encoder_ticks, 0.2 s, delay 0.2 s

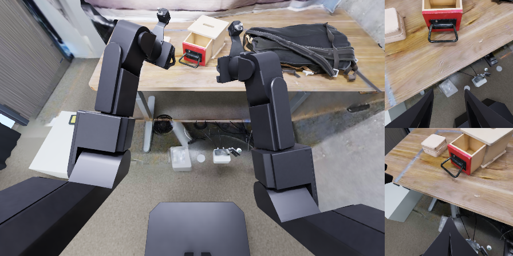R joints -23 -2 10 -100 -15 6 71, 632 -61 172, 71 39 -59, 39 -91 -13, 0. L joints 35 -5 -11 87 21 -15 -82, 676 107 170, 56 -31 -77, -49 -87 -1, 42. Torso joints 20. Base. Camera 218 24 509, 50 0 -87, 0 -100 0
1789,2024,2164,909,1875,2114,2853,0,2449,1989,1922,3038,2286,1879,1117,42,20,0,0,2048

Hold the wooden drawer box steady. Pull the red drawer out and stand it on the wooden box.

1788,2024,2164,910,1876,2114,2853,0,2449,1989,1922,3038,2286,1879,1117,42,20,19,-5,2048
